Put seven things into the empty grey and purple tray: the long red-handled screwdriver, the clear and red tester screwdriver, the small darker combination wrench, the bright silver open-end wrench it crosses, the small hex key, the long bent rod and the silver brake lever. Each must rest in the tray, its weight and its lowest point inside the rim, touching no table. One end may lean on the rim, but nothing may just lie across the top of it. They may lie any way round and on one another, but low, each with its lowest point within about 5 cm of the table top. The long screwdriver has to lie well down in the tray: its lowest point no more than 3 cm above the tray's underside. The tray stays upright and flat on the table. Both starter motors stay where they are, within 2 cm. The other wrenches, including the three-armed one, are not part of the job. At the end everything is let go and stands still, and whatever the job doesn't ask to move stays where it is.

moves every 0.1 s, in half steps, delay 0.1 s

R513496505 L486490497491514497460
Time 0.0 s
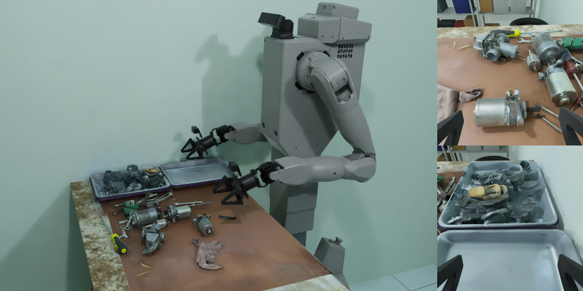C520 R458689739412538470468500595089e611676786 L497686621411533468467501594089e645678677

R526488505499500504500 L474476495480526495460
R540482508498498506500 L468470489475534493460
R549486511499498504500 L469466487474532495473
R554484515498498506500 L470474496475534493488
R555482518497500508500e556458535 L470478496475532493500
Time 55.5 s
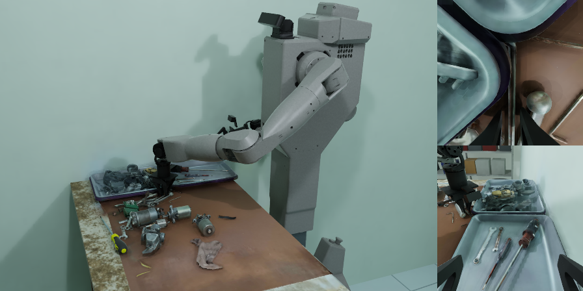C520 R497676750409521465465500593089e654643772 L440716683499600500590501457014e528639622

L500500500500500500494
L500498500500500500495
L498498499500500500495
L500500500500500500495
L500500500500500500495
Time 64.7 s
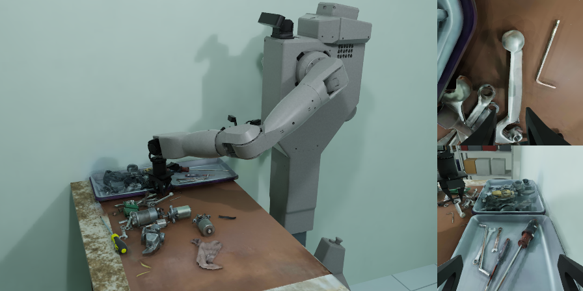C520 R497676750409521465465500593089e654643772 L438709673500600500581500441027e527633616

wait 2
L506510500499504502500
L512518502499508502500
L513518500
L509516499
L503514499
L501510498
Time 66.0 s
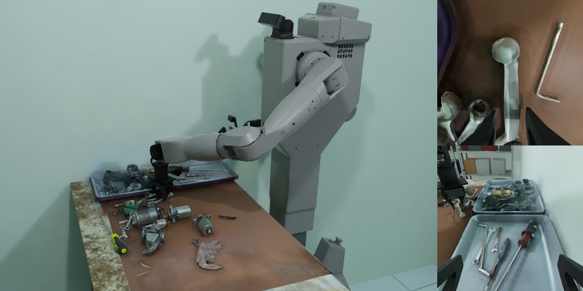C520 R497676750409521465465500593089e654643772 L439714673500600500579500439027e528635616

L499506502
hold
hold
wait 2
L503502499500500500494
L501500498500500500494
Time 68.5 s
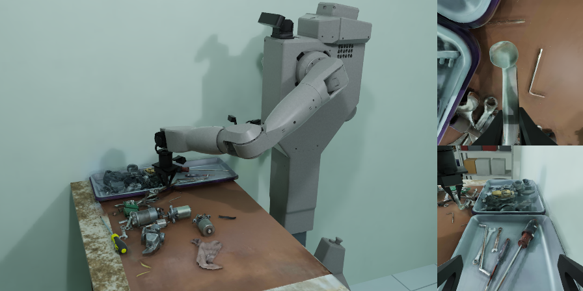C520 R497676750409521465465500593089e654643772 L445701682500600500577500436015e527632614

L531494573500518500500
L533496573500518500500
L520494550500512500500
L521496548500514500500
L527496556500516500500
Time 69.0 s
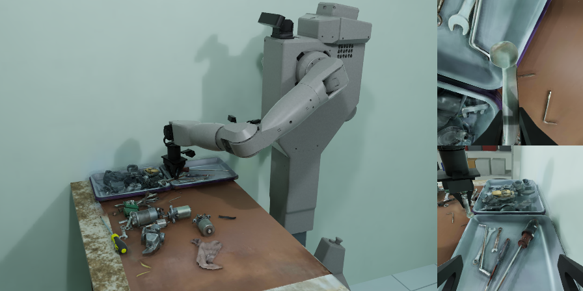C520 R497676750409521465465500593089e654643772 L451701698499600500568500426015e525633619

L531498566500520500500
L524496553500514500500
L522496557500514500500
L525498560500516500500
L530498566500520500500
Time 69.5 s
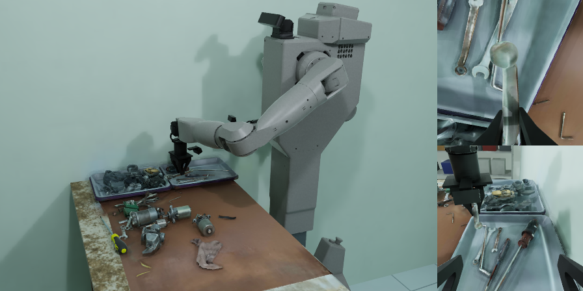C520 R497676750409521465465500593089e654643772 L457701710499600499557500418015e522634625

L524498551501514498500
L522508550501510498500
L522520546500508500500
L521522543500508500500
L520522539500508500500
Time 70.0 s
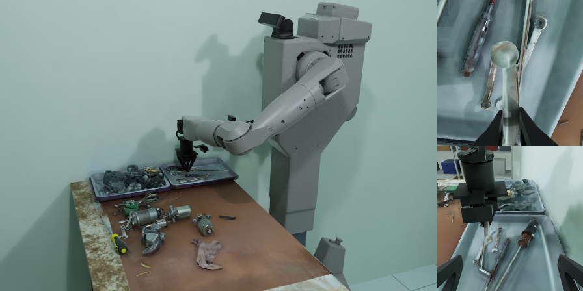C520 R497676750409521465465500593089e654643772 L464704722500600499549499413015e521636631

L510510527
L502512513
L499518504e512522508
L498520499e514524507
L502520501
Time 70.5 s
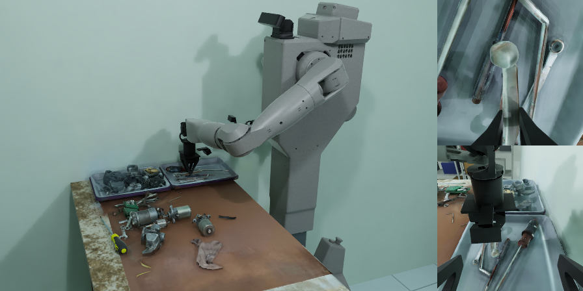C520 R497676750409521465465500593089e654643772 L464708726498600499546500411015e521639635

L506518502
L501514503
L499512502
L499510504e510516508
L501506503e509514505
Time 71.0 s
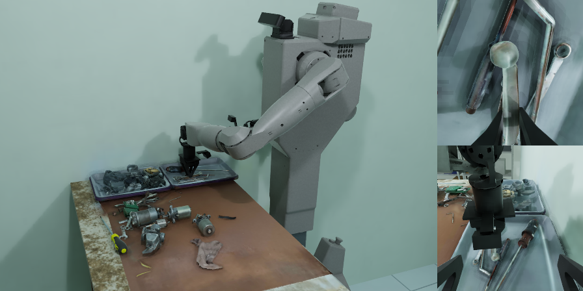C520 R497676750409521465465500593089e654643772 L465712726499600499546499411015e523642636

L505504504
hold
hold
hold
L499488502501500498514
L499476502500500500510
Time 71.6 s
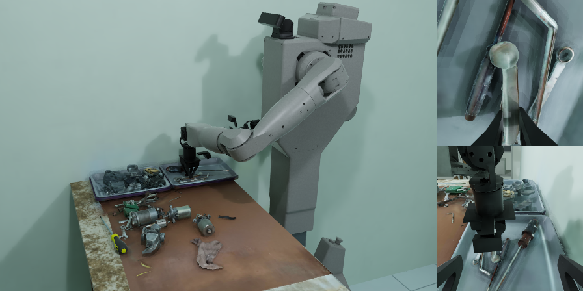C520 R497676750409521465465500593089e654643772 L466713726500600499546499411018e524643636

L498458489500498500506
L489442477
L480452450502492501500
L473470427499488502500
L478488424498488499500
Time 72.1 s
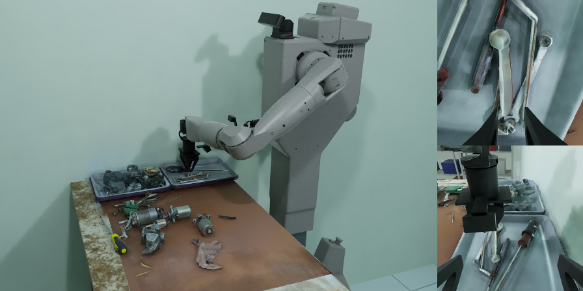C520 R497676750409521465465500593089e654643772 L463702720499600501549501413024e524639630

L480494425498488499500
L481498427500488500500e509476450
L482498426500486500500e509474450
L483494445499490502500
L478492441499490502500
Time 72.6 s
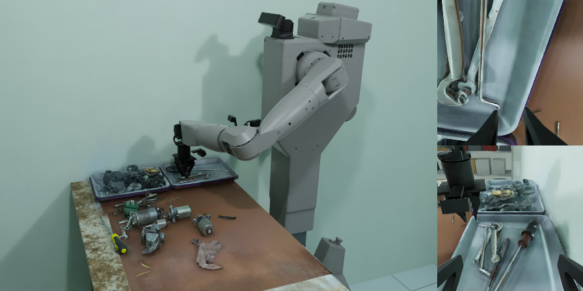C520 R497676750409521465465500593089e654643772 L460703703501600500557499418024e527636620

L479496435500488500500
L477498428500486500500
L483498445499490502500
L482502443499490502500
L481504440500490500500e511484470
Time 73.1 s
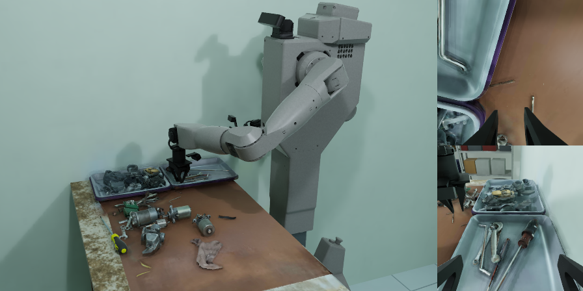C520 R497676750409521465465500593089e654643772 L456703690500600499564499423024e530634613

L480504438500490500500e510484472
L483498452499494502500
L490512462
L492520474
L492520480
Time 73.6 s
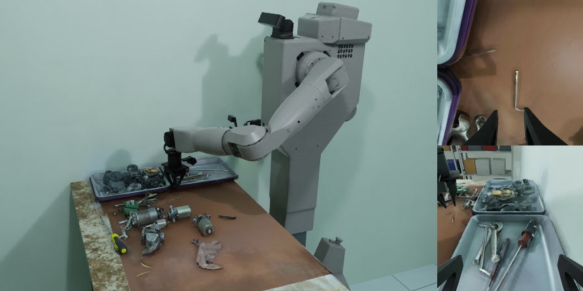C520 R497676750409521465465500593089e654643772 L452704680499600500567501426024e532632608

L497518484
L501520492
L501518496
L501518496
L501518498
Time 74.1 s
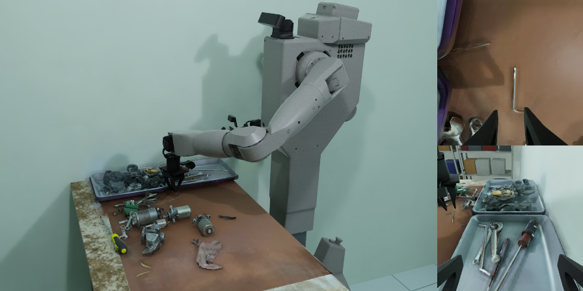C520 R497676750409521465465500593089e654643772 L451708678499600500568501426024e532633609

L501518498
L500516500
L502510501
L500506500
hold
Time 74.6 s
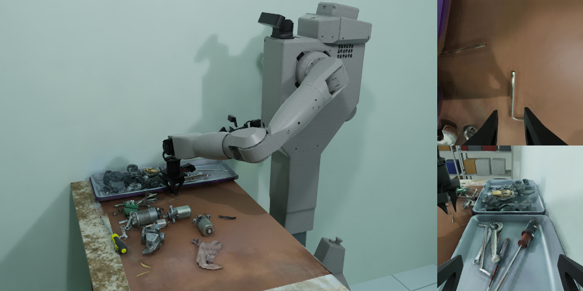C520 R497676750409521465465500593089e654643772 L451711678499600500568500426024e533634609

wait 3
L503510499500502500500
L503518499500506500500
L504516499
L504512501
L499510502
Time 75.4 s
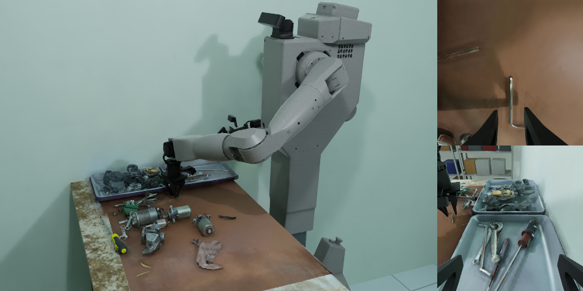C520 R497676750409521465465500593089e654643772 L452713677499600500566500425024e533635610

L498512499
L500512500e506516506
L502512501e508516507
L506512502
L502508501
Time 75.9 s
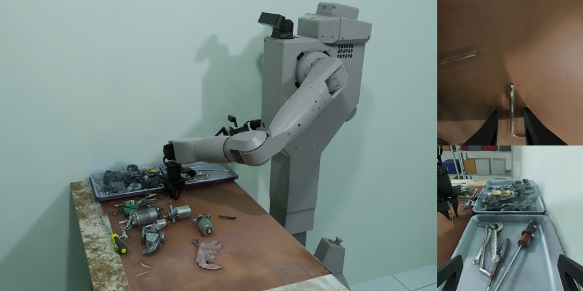C520 R497676750409521465465500593089e654643772 L452716678499600500565500424024e534637611

L498506499
L498504499
hold
hold
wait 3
L498502499500500500495
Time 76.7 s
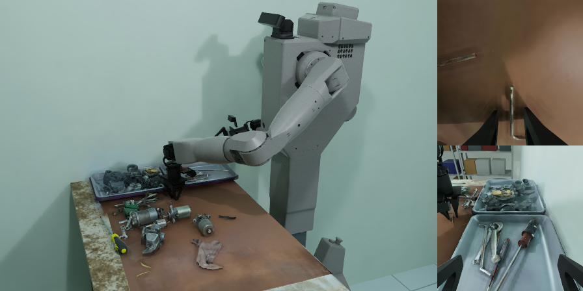C520 R497676750409521465465500593089e654643772 L452716678500600500565500424024e534637611

L500502500500500500495
L499502502500500500492
L497502501502500501492
L499502502502500501492
L499502502500500500494
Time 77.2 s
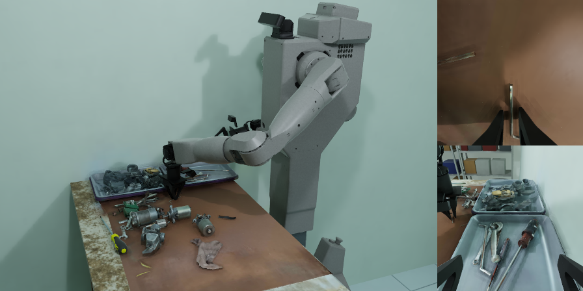C520 R497676750409521465465500593089e654643772 L451716677500600500565500424012e534637611

L500502500500500500495
L501502503500500500495
L504502501500500500495
L504502499
L504502499
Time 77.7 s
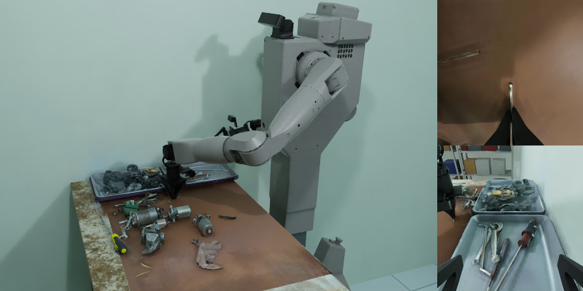C520 R497676750409521465465500593089e654643772 L451716678499600500565501424002e534637611

L504502499
L504502499498500499506
L504502499
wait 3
L503484499
L502468501
L498442506
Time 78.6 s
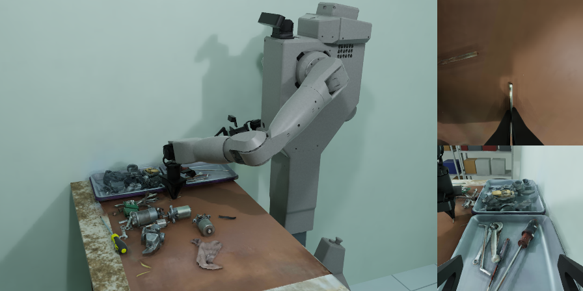C520 R497676750409521465465500593089e654643772 L453716678501600499565499424002e533636611

L486418510
L479426535502502505500
L473438556504504508500
L483456570503508503500
L486470582501512503500
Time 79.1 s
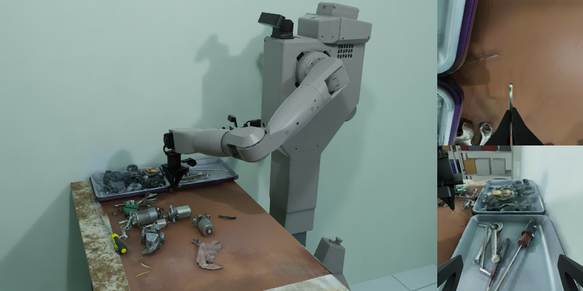C520 R497676750409521465465500593089e654643772 L452704686500600499563499422002e530634613

L487482584501514503500
L487486583501516503500
L485484554501512503500
L484484552501512503500
L485488560501514503500
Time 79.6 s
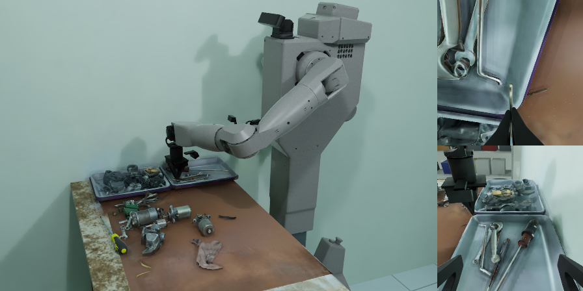C520 R497676750409521465465500593089e654643772 L453704704501600500553500415002e523635624

L483488570499516502500
L487484561501512503500
L486480563503512503500
L483484566501514503500
L481486572501516504500
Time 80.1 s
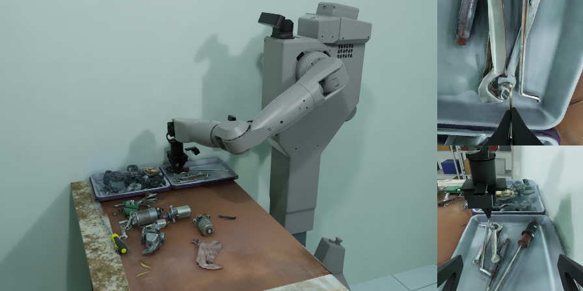C520 R497676750409521465465500593089e654643772 L452705718502600500543499410002e519635635

L486484557501512504500
L488496557503508503500
L486508552501506503500
L486516546501506503500
L489510543502506501500
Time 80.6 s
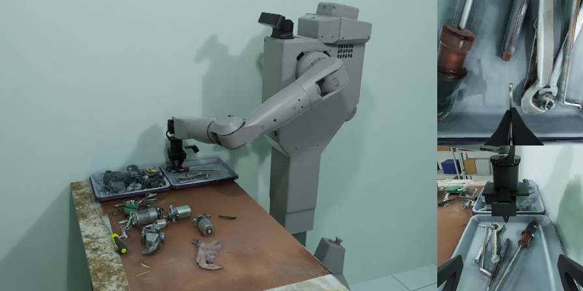C520 R497676750409521465465500593089e654643772 L450707730500600499536499407002e516636646

L491502531
L490504516e506516519
L489508507e510520512
L494516500
L494510500
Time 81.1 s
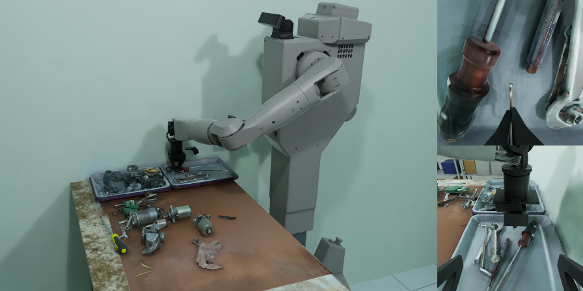C520 R497676750409521465465500593089e654643772 L450711735500600499534499406002e516639651

L490504503
L489502502
L490504505
L490504505e507514509
L490498503e508512507
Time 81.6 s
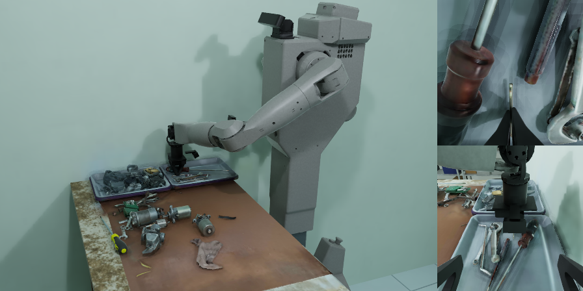C520 R497676750409521465465500593089e654643772 L450715734500600499534499406002e517640652

L494494504
L492492504
L490488503
L490490503
L493492502
L495494502
L497496503
hold
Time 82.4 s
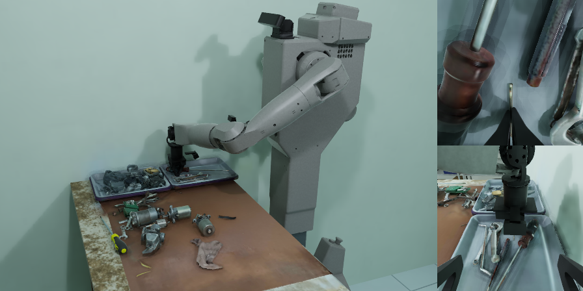C520 R497676750409521465465500593089e654643772 L450715735500600499534499406002e518642653

hold
hold
L500488500500500500521
L501478498500500500521
L499464496499500502513
L498448495
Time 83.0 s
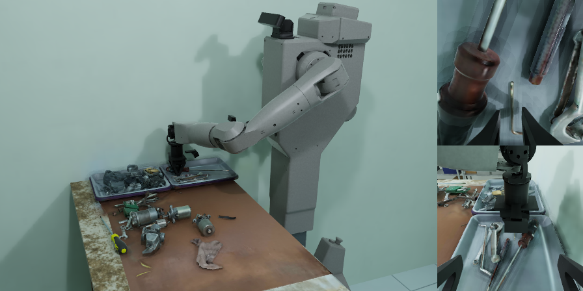C520 R497676750409521465465500593089e654643772 L450712736500600500533500406021e518641651

L503436480501500503500
L510430467503498503500
L520446445507498505500
L524466434508498507500e517482404
L525480435507498505500e522484410
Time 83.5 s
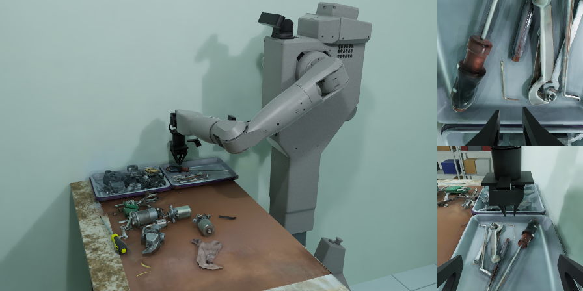C520 R497676750409521465465500593089e654643772 L454696730496600507533508406021e519638640

L517490453503500503500
L513490464503500503500
L514490473
L513490475503500503500
L509494476
